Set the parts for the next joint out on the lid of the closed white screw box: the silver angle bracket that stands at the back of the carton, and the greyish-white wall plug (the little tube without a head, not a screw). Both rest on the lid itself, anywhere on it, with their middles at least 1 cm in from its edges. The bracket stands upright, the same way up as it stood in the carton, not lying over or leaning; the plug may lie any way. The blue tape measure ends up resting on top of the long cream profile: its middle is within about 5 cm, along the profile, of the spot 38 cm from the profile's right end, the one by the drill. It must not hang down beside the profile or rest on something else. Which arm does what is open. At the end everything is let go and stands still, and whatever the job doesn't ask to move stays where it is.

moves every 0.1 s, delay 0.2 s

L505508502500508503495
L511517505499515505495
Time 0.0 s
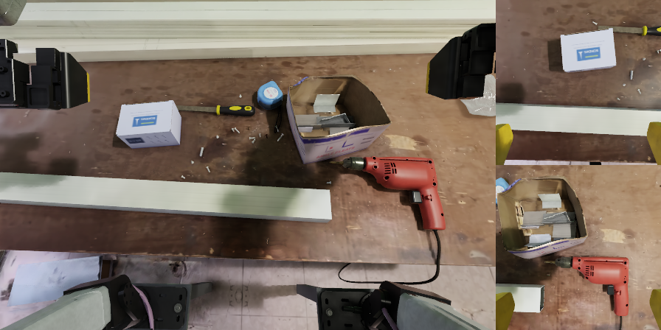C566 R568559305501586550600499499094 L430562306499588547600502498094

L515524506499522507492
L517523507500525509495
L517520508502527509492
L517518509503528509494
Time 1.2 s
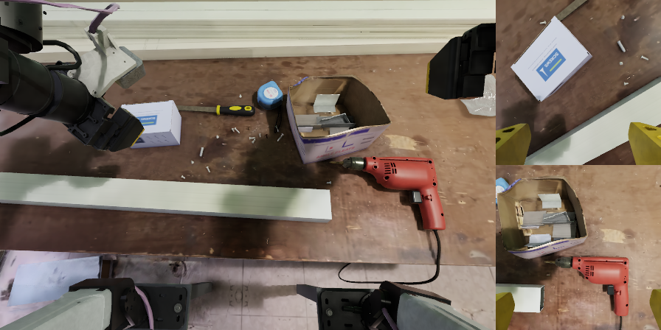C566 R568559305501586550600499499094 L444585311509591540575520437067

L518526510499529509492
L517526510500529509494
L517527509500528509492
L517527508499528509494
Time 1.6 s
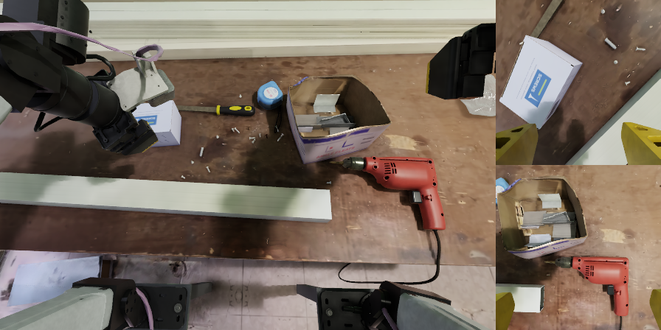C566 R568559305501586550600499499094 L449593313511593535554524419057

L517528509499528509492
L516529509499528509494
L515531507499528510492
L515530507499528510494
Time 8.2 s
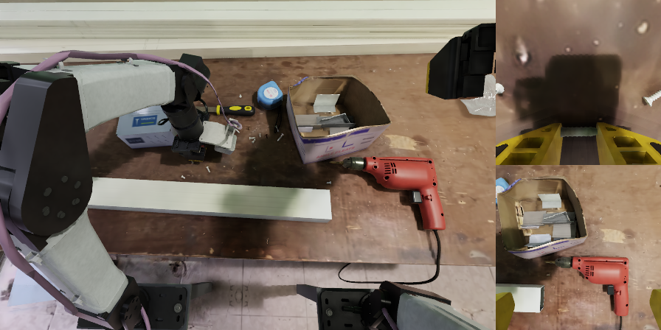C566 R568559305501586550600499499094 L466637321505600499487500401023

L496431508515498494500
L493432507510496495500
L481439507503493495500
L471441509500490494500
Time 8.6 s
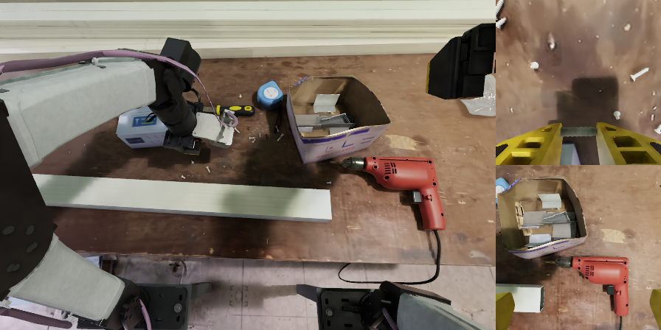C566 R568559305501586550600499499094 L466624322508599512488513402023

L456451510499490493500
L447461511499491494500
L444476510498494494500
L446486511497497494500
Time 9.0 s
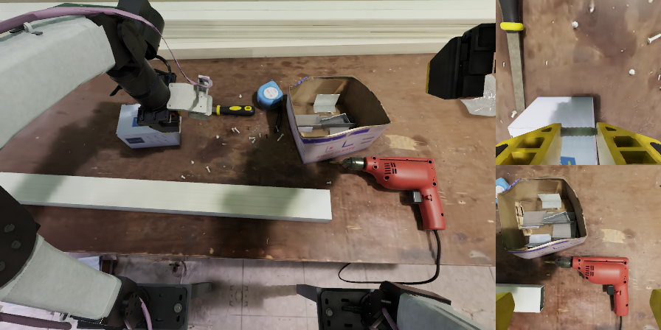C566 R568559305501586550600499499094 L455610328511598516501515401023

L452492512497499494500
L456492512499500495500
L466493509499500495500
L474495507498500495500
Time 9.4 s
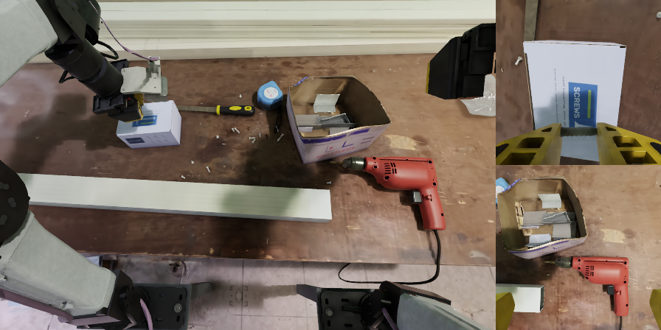C566 R568559305501586550600499499094 L435609333513598514512512401023

L488494503498501495500
L497492500499502496500
L503488497501503497500
L503486497502503497500
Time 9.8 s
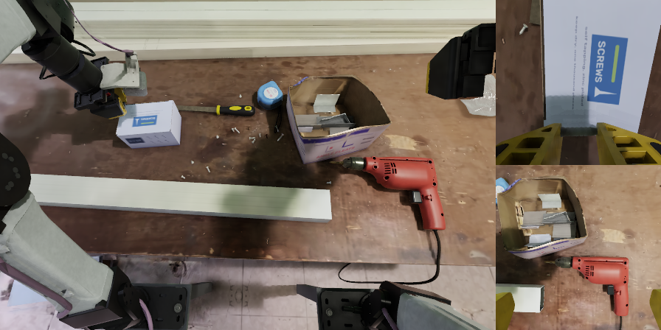C566 R568559305501586550600499499094 L426611336516598511516509402023

L502486498502502498500
L502486498502502498500
L501486499
L500488500
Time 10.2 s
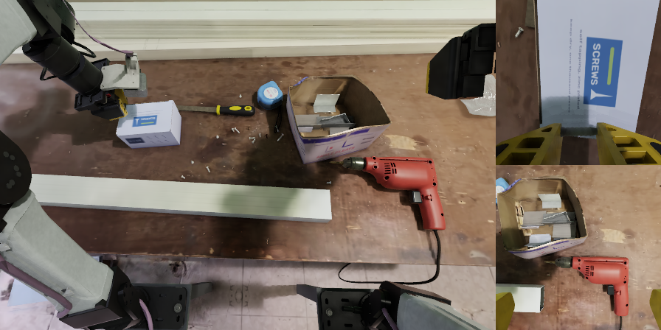C566 R568559305501586550600499499094 L427611336518598510515507401023

L500491499
L500493499
L500494500
L500496500
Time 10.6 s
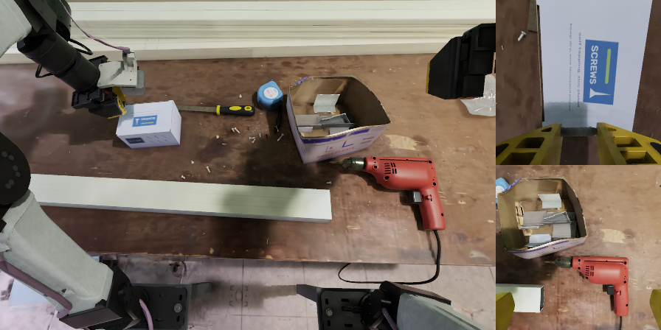C566 R568559305501586550600499499094 L427609336519598510514508401023

hold
hold
hold
hold
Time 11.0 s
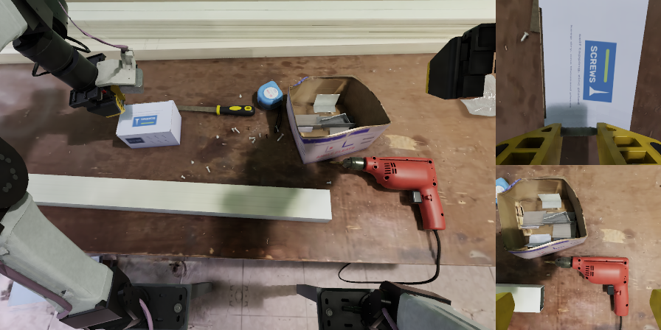C566 R568559305501586550600499499094 L427608335519598511514509401023

L499509500498500500500
L499516500496500499500
L498521499494500499500
L498521499494500499500
L499524499493500499500
L499525499493500499500
L499524499493500499500
L500524499493500499500
L500524499493500499500
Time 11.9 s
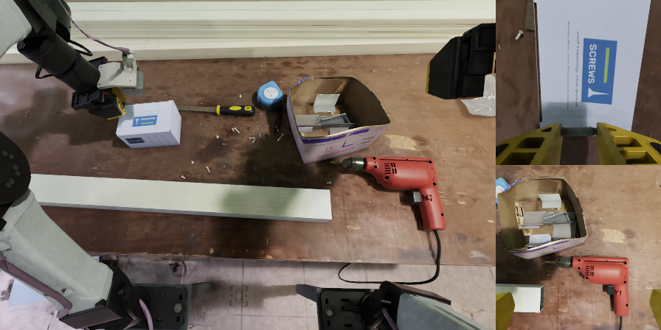C566 R568559305501586550600499499094 L427610335519598509514506401023

L500523499493500499500
L500522499494500499500
L499520499494500499500
L499518500495500499500
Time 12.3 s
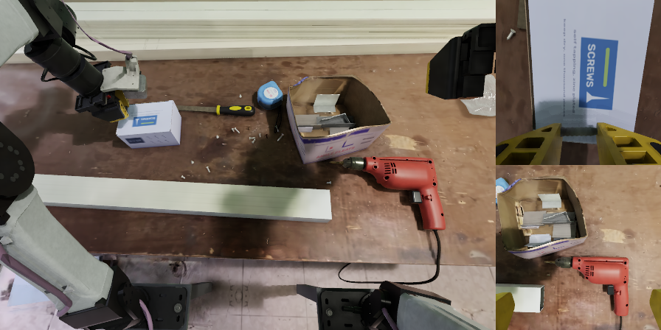C566 R568559305501586550600499499094 L427613335520598506514503401023

L500518499495500499500
L500516500496500499500
L500515500496500499500
L500515500496500499500
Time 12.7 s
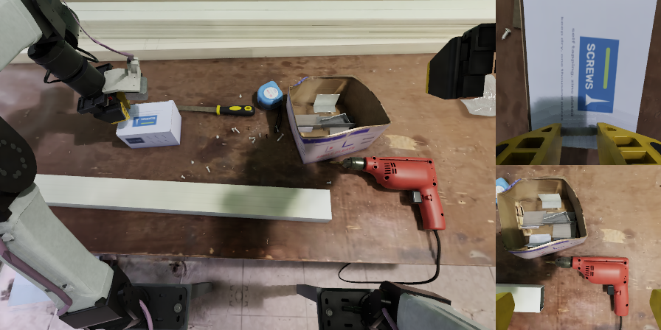C566 R568559305501586550600499499094 L427614335520598505514502401023

L500515500496500499500
L500513500497500500500
L500507500
hold
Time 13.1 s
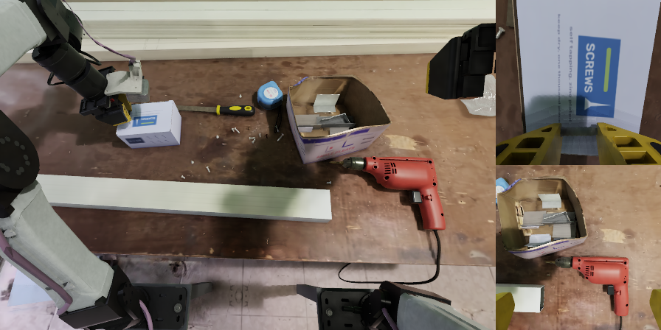C566 R568559305501586550600499499094 L427617335521598502514499401023

hold
hold
hold
hold
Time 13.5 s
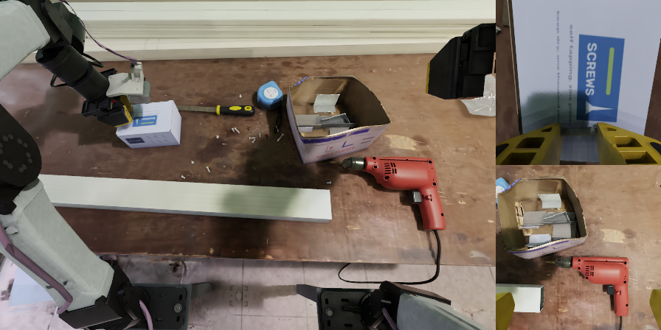C566 R568559305501586550600499499094 L427618335521598502514499401023

hold
hold
L500501498499500500514
L500501498499500500513
L500500498499500500509
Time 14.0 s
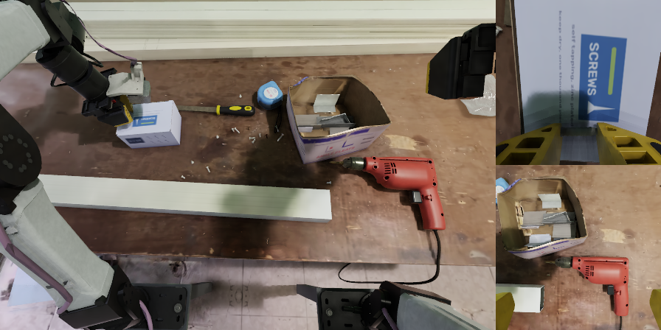C566 R568559305501586550600499499094 L427618335521598502514499401025

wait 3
L499486499503500501500
L498471499507500502500
L511459503510500498509
L523449508512501494509
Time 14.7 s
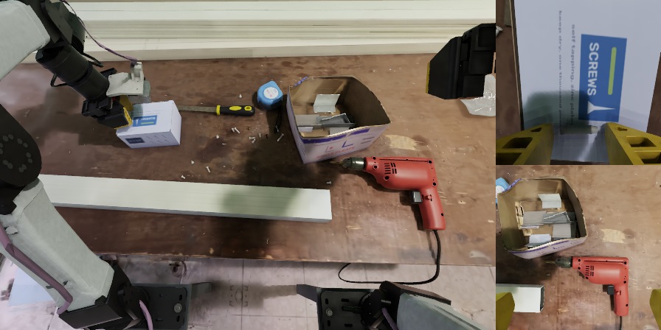C566 R568559305501586550600499499094 L427618335521598502514500401036

L544456515511501491512
L561467522509501488508
L572479523507500486513
L573484525507499484509
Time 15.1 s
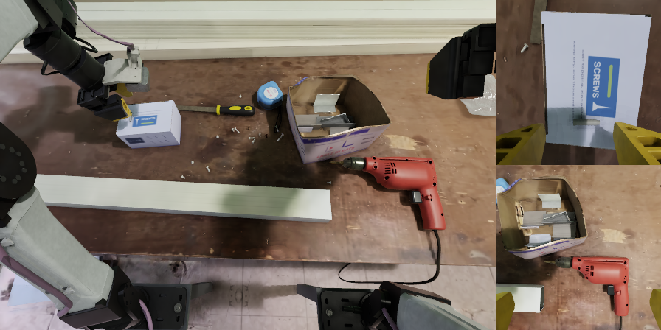C566 R568559305501586550600499499094 L432609338523597510512507401049

L569487529507497483514
L568489533508497483510
L569491535508497482514
L571493535507497482510
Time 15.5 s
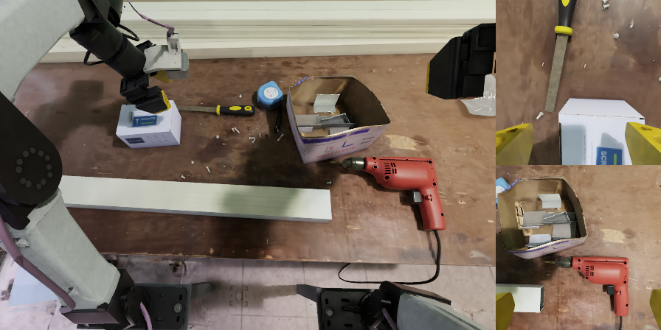C566 R568559305501586550600499499094 L455606342535593512510509401066

L572492535507498481515
L572492536508498481510
L568496535507498482513
L566501533507498482508
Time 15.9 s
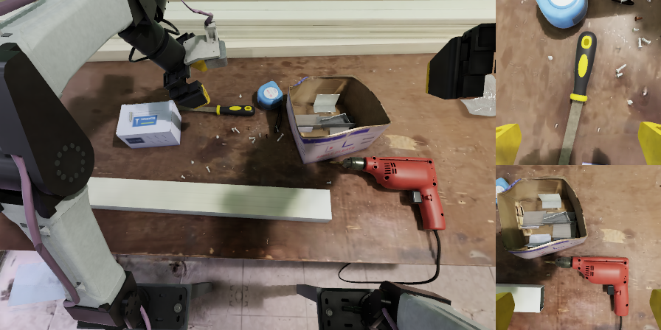C566 R568559305501586550600499499094 L476607349547587514512510401084

L560510531503498487505
L555518528499498491500
L546521525498498494500
L538522520497498496500
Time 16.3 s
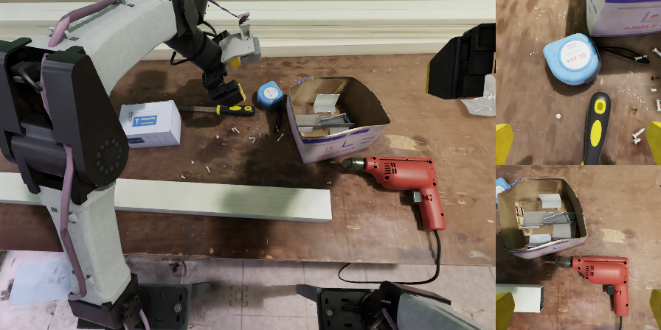C566 R568559305501586550600499499094 L494612355555582515513510401094

L528517514498498497500
L522511513499498497500
L514504510500498497500
L509498509501498497500
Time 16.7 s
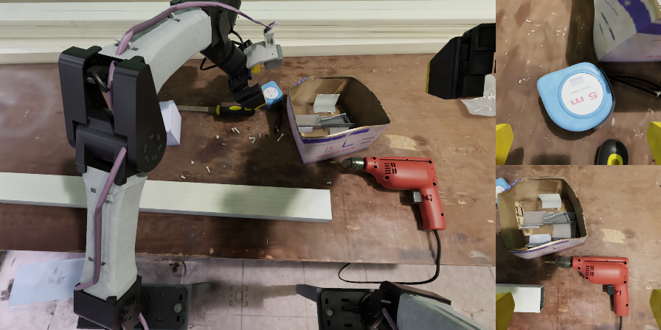C566 R568559305501586550600499499094 L505621359556582511514504401094

L506495508502499498500
L506494508502499498500
L506495507503500498500
L505497506502500498500
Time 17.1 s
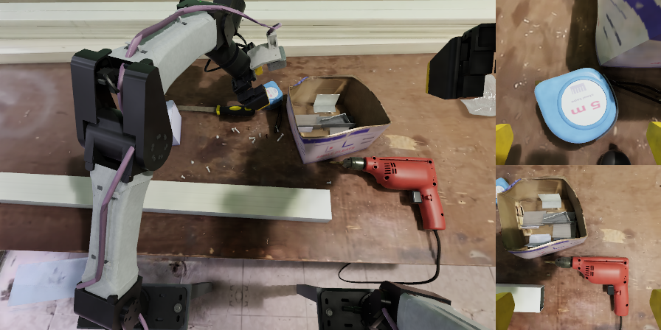C566 R568559305501586550600499499094 L506623360556582511515503401094

L505499505
L504499505
L503498503
L502497501
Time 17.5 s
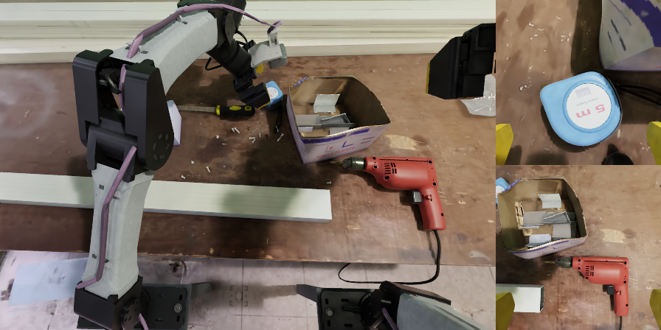C566 R568559305501586550600499499094 L507622361557581512515503401094

L502497501
L501498500
L501498500
hold
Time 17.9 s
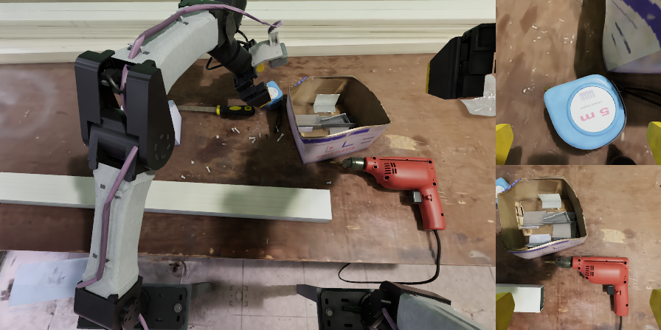C566 R568559305501586550600499499094 L508622362557581512515504401094

hold
hold
L506508500499500500500
L510514500497500501500
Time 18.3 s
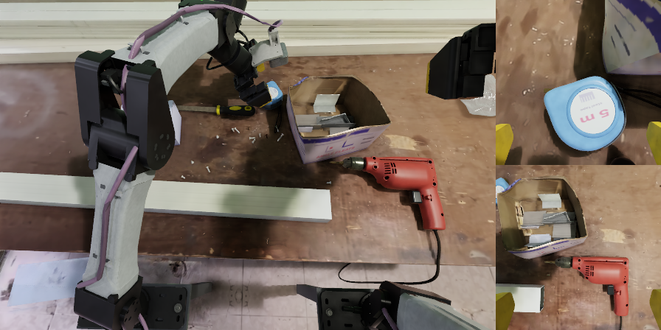C566 R568559305501586550600499499094 L508622362558581512515504401094

L512518501496500501500
L510521500496500502500
L505521497495499502500
L500516497495499502500
L499513498496499502500
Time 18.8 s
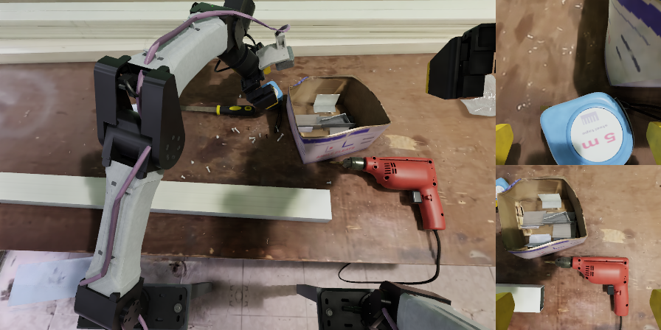C566 R568559305501586550600499499094 L512626363558581511514503401094

L500513499497499502500
L500514498497499502500
L500515498497499502500
L500514498497499502500
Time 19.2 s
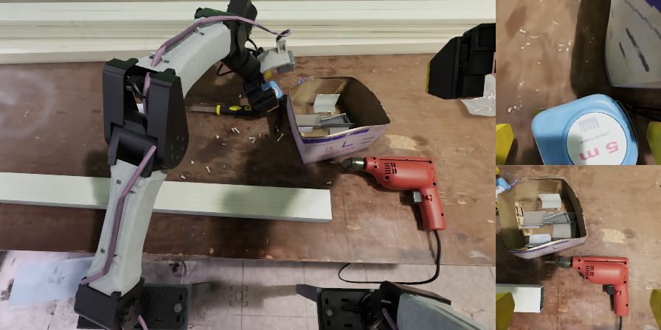C566 R568559305501586550600499499094 L513629363558581509515501401094

L500512499497499502500
L500509500
L500507500
L498506498
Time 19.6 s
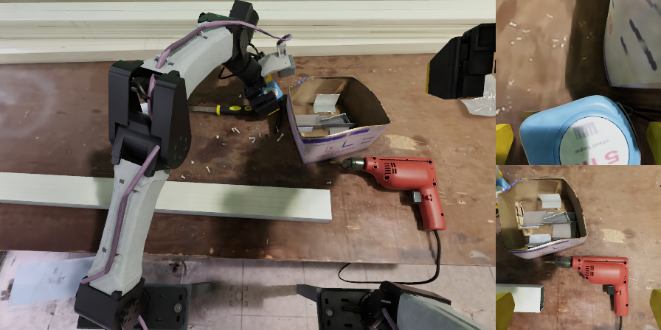C566 R568559305501586550600499499094 L513632362557582508515499401094

L498506498
L498506498
L497506498
L497506497
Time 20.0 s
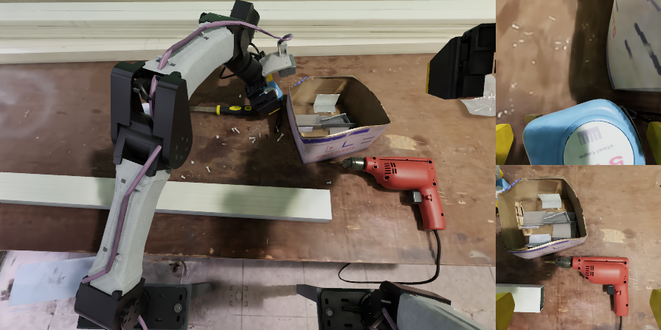C566 R568559305501586550600499499094 L514632363557581508515499401094

L497505497
L498503499
L498503499
L498503500
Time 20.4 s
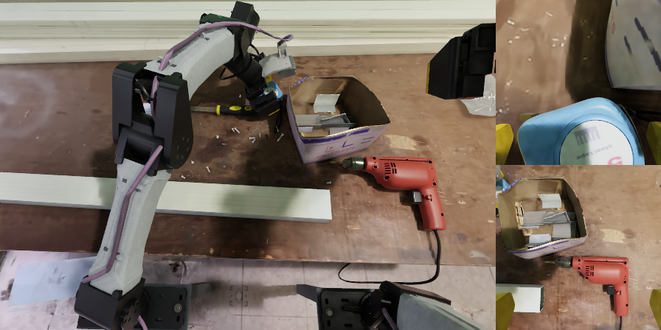C566 R568559305501586550600499499094 L513633362557582507515498401094

L499502500
L499502500
hold
hold
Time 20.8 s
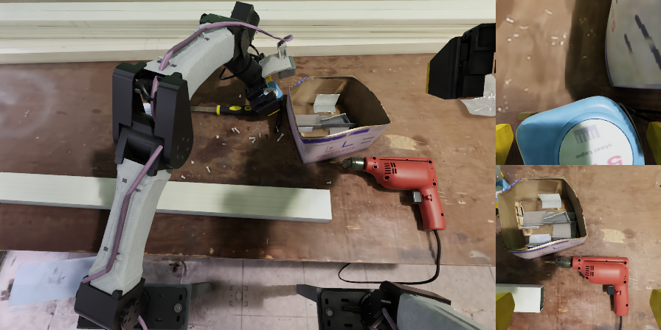C566 R568559305501586550600499499094 L513633362557582507516498401094

hold
L500501499500501500495
L500501499500501500495
L500501500500500500492
L500501499500500500492
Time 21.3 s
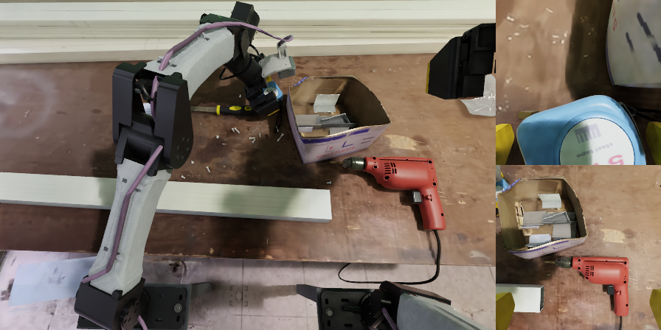C566 R568559305501586550600499499094 L513633362556582507516498401091

L500500500500500500492
L500500500500501500492
L500499501501500500492
L501498501501500500492
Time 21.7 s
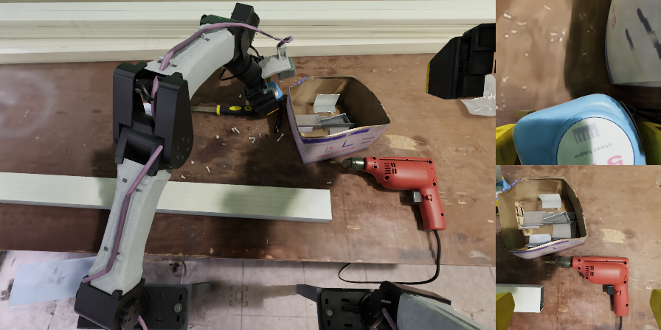C566 R568559305501586550600499499094 L513634362556583507516497401080

L501498501501500500492
L501498500501500500492
L501498500501500500495
L501498500501500500495
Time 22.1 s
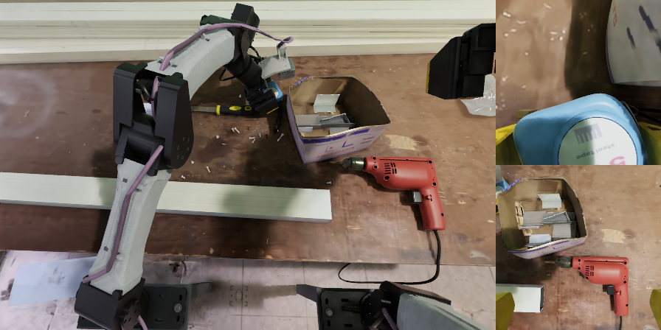C566 R568559305501586550600499499094 L513634362556583507516497401073

R497507507502500500500 L497484500503500499506
R493515515504500500500 L493471500505501498500
R490521521507500500500 L491452500507497498500
R490518525510501500500 L491433501508494497500
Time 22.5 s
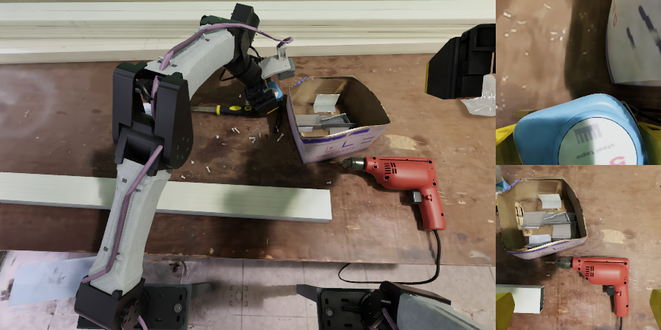C566 R567561306501586550600500499094 L513634362556583507516498401073

R492513528512502500495 L492414502512489496500
R492510530514502499495 L493401505515485494500
R492511531514502499493 L487410498515483494500
R492512530514502499500 L483425494515482493500
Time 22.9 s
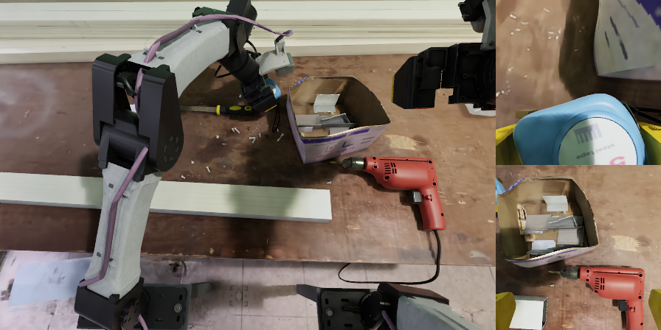C566 R563570311499585553600501500091 L510625359554584511521499402073

R493511531514502500495 L475448487513483494500
R493510531514502500500 L471461484512484494500
R492509531515502500500 L468467483514484494500
R491509532514502500500 L464466484516484494500
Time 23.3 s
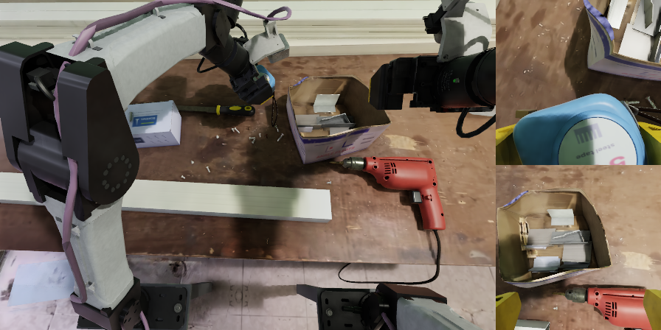C566 R560578318498581559600501501085 L504610351552582524535505406073

R491510532514502500495 L459463483519482493500
R492510532514502500495 L458461482520482493500
R493514532513502500495 L457462480521481493500
R493515532512502500500 L456463480520481493500
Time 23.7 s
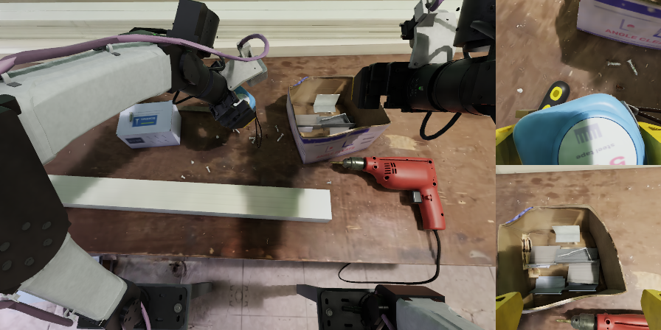C566 R556584325498575567600502501081 L491611337547581533548508412073

R492514532512502500500 L456466479520481494500
R491512532512502500500 L455468479519481494500
R491512531513502500500 L455470477519481495500
R492512530513502500500 L454472475518481495500
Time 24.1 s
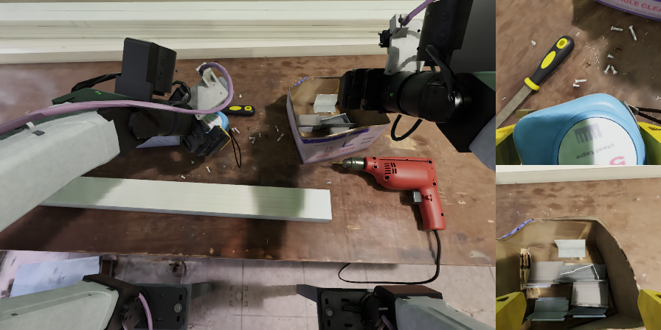C566 R553592332498570572600502502078 L477608323542577549562515423073

R492513530512502500495 L453474473517482495500
R493512530512502500495 L453475472516482495500
R493512529512502501494 L453481469515482496500
R493513526512502501500 L454488465513483497500
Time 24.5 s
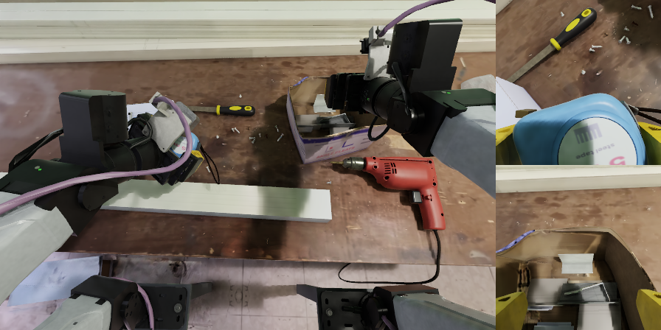C566 R550599339498565576600502502075 L462605310533569564575522438073

R494513524512502501500 L462501468506485496500
R495513523512502501500 L472510474500489496500
R496518523507502500500 L485517483492496495500
R496523523502502499500 L493523488485500494500
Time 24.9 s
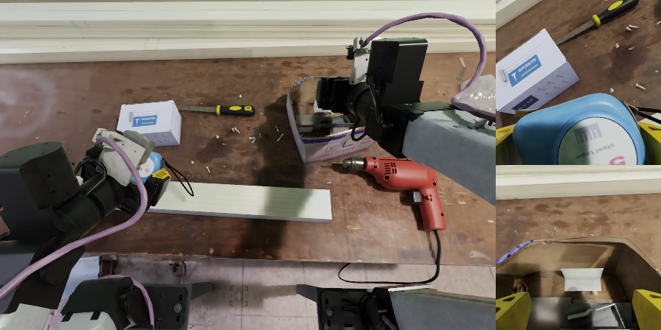C566 R548606345497559580600502502070 L446604299519561577587525458073

R497523520499502499500 L499519495486503494500
R498518518498501499500 L502514499489504495500
R499502515 L503498505499504497500
R500493513504501500500 L502487509505503499500
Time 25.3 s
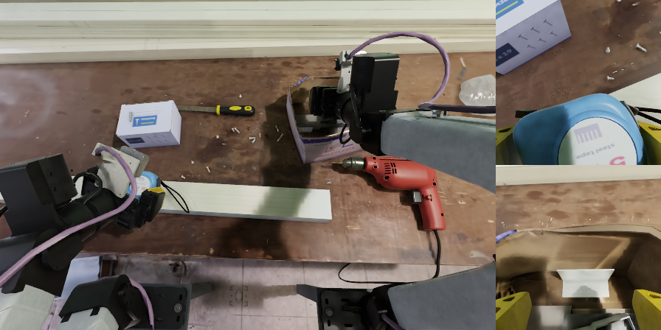C566 R547617349498562578600501501070 L443616293520576563590511459073

R500491510504501500500 L501480511509502500500
R500492509504501500500 L500480512509502500500
R500492508504501500500 L500480512509502500500
R500492508504501500500 L500480511509502500500
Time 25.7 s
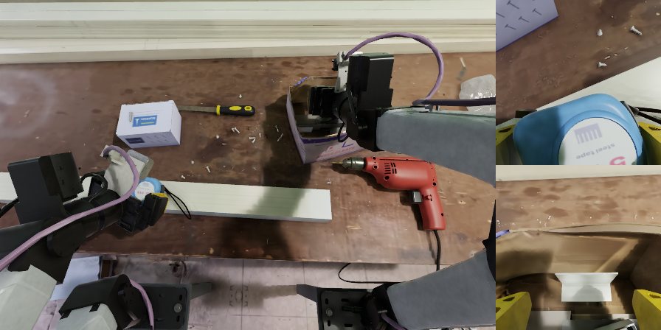C566 R546619350498563578600501501070 L443620291522579557590506457073

R500494507503501500500 L500481511508501500500
R500496505 L499484510507501500500
R500499503 L500491507504500500500
L500497503
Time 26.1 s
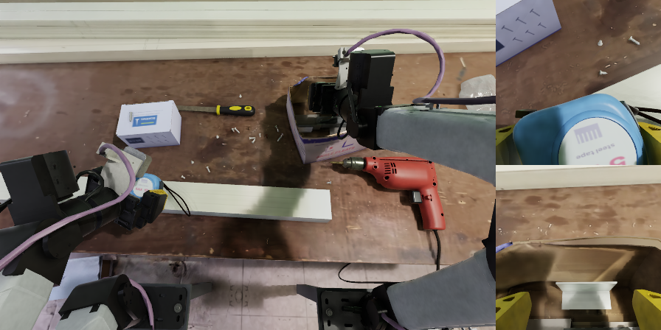C566 R546617352499561580600501501070 L444617293523576560590508456073

hold
hold
hold
hold
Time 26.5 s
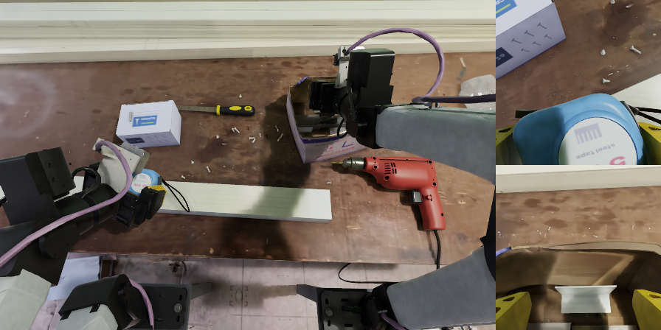C566 R547617352499560580600501500070 L443615294523575562589509456073

R501511501497499500495 L498508500496500499500
R502519503495499500495 L497515499493500499500
R503524503493499499500 L497518499491500498500
R502523502493499499500 L498517499491500498500
R501518501494498499500 L499512499493500499500
R501515500495498500500 L500507500495501499500
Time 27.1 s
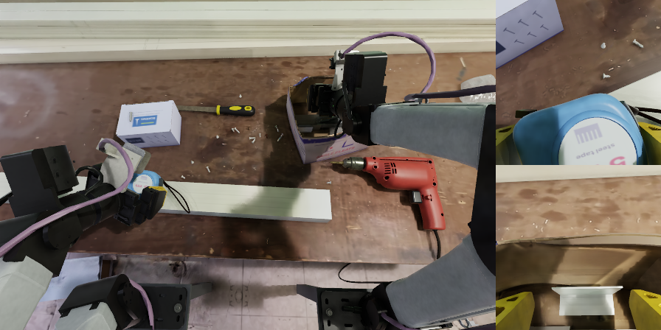C566 R546622354499564577600501500066 L443619294524578557590505456073

R501513498496498500500 L499504501497501499500
R501512498496499500500 L499504500496501499500
R502511500496499500500 L500505499496501499500
R501509501497499500500 L501504498497501499500
